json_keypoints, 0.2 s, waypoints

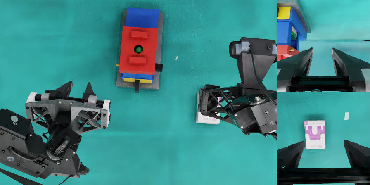R -42 -190 115, 28 -2 -96, -9 -100 -1, 68. L -19 125 140, 71 -7 -70, 10 100 -1, 32. Camera -160 -6 800, 19 1 -98, 0 -100 -1
{"right": {"points": [-75.3, -188.4, 230.1, -37.9, -146.5, 115.3, -46.2, -234.5, 114.4]}, "left": {"points": [-104.0, 133.8, 224.7, -16.8, 150.5, 139.9, -21.8, 99.2, 140.3]}}

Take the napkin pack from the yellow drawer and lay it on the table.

{"right": {"points": [-74.0, -188.5, 230.5, -37.5, -147.1, 115.0, -45.7, -235.6, 115.0]}, "left": {"points": [-106.2, 133.3, 219.7, -18.9, 150.9, 135.1, -24.1, 99.3, 135.0]}}
